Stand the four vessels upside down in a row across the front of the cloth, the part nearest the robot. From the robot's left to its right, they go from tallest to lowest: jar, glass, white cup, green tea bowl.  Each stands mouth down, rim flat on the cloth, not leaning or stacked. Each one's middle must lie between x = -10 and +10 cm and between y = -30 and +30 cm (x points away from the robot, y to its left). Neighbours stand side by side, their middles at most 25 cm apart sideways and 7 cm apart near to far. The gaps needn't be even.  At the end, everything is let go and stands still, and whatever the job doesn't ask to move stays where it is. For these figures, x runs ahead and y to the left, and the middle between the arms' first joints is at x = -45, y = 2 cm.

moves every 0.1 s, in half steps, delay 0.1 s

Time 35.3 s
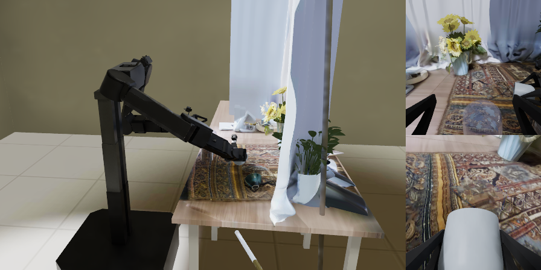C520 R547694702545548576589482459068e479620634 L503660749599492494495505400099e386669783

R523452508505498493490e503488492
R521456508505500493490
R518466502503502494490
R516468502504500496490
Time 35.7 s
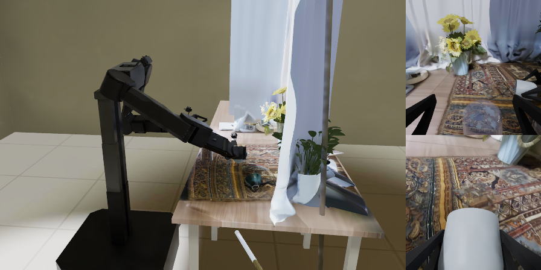C520 R549691702545547576589481459068e479619631 L503660749599492494495505400099e386669783

R511474505
R516478500
R514482497
R508492497
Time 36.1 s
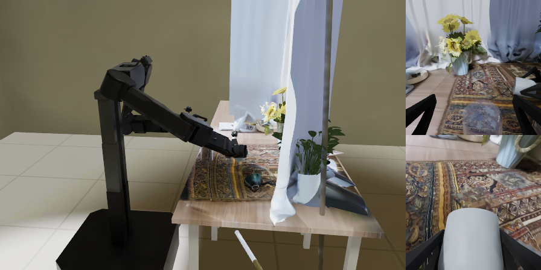C520 R550688703546545577589480459068e479618631 L503660749599492494495505400099e386669783

hold
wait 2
R496500496496506504490
R489498493495510511490
R465494494495514527490
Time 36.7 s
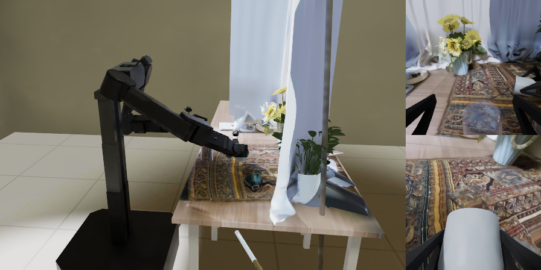C520 R551688702547548574588481456068e479617630 L503660749599492494495505400099e386669783

R452496487490522537490
R443490490488524539490
R438488498488524541490
R436488505490522541490
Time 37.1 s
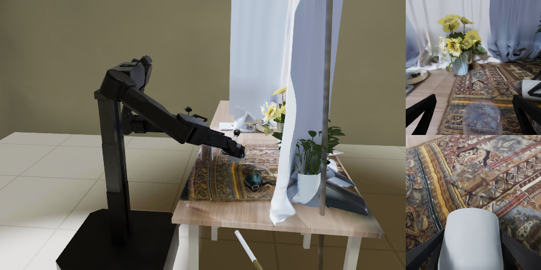C520 R543689696544571555577501437068e476616621 L503660749599492494495505400099e386669783

R438488502490522541490
R443490494488526541490e490506485
R449492489486526542490e493508491
R445496494490528543490
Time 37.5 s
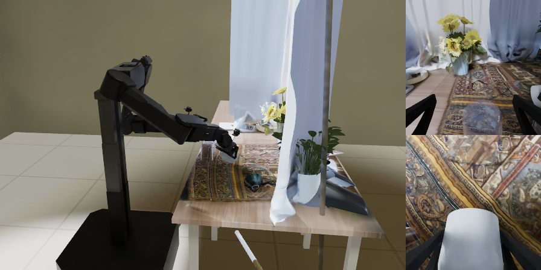C520 R534688693532586540562513423068e475616618 L503660749599492494495505400099e386669783

R439508492488526543490
R439508496486526544490
R442506500486526544490
R446502506488524541490
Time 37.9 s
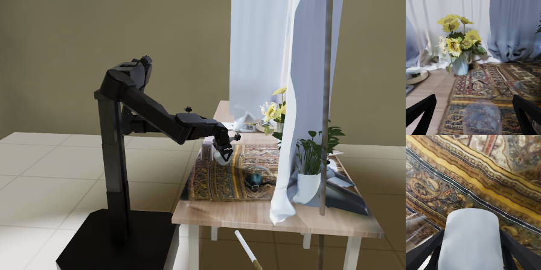C520 R522690687505597523532520407068e476615619 L503660749599492494495505400099e386669783

R452496501488524539490
R455498495486526542490
R457500490484528542490
R460506484482530542490
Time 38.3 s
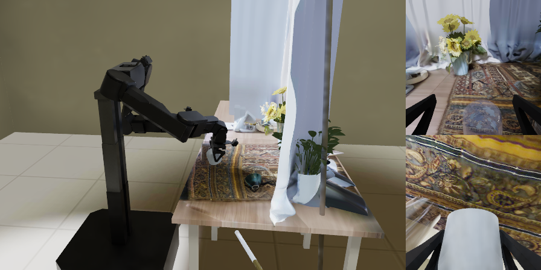C520 R511688686478596516507518402068e478615623 L503660749599492494495505400099e386669783

R460512480480530542490
R462534478482528540490
R462552482484526538490
R474554487488518523490e509506533
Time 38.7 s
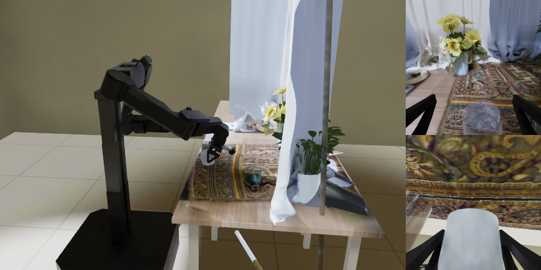C520 R504690683457590513487507401068e479615628 L503660749599492494495505400099e386669783

R481556492493506511490e507502527
R491542489492498501490
R500528496
R494526501
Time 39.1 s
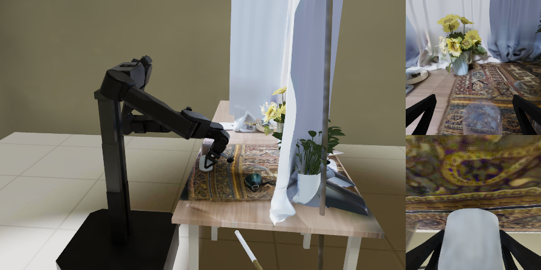C520 R502697681453587511481502402068e481615632 L503660749599492494495505400099e386669783

R492526503e506500517
R488524501e504500516
R491516493494496503490
R497514492
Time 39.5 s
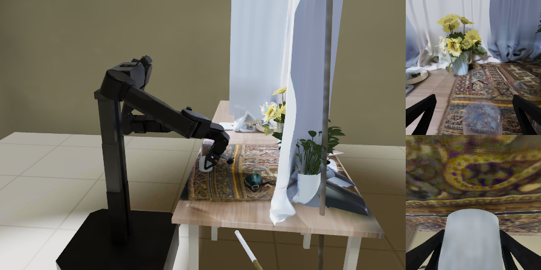C520 R502699683452586513481504402068e481615633 L503660749599492494495505400099e386669783

R497514492
R497514492
R497514492
R497514492
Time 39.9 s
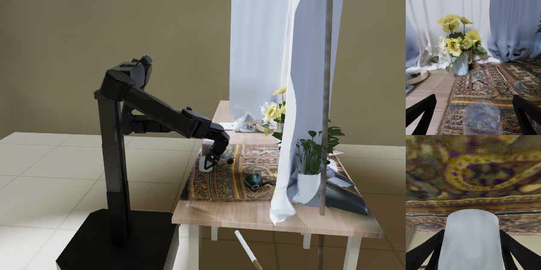C520 R502699683451586512481503402068e481614634 L503660749599492494495505400099e386669783

R497512492
R497512492
R497512492
R497514492
R499510492
R499510492
R499510492
R499510492
R499510492
R499510492
R499510492
R499510492498502500522
R499510492498502500522
R497510492498502500518
R494504501
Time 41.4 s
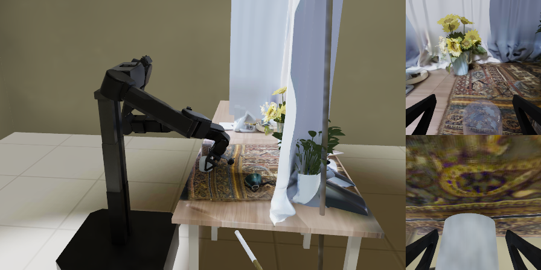C520 R503700682452587511480502402088e481614634 L503660749599492494495505400099e386669783

R492504503
R492504505
R492502503
R502486502
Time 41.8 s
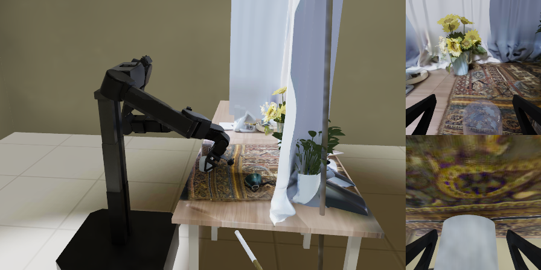C520 R502701682452587511480502402089e481615634 L503660749599492494495505400099e386669783

R510470501
R529442491495494494511
R550416483493490487511
R571422466481482470507
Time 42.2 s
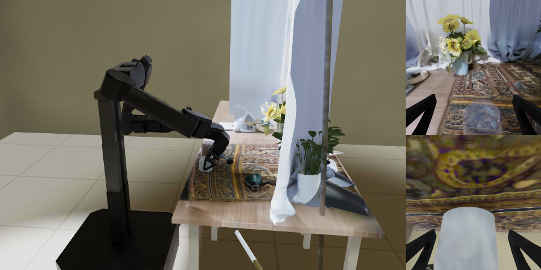C520 R504694681452587508483500401099e482611634 L503660749599492494495505400099e386669783

R570448457472476461500
R550474457470472463500e516436516
R546478463470470463500e514444521
R554468462468470463500
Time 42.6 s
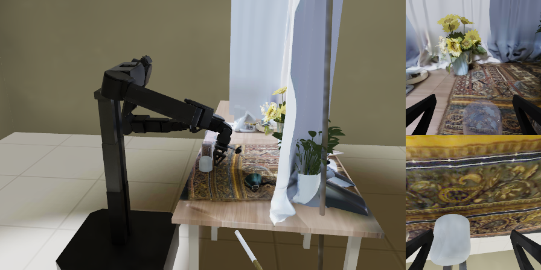C520 R516689670478596483497481402099e485600635 L503660749599492494495505400099e386669783

R553468472470470463500
R555472466470470463494
R557470464470470463494
R568466455468472463482
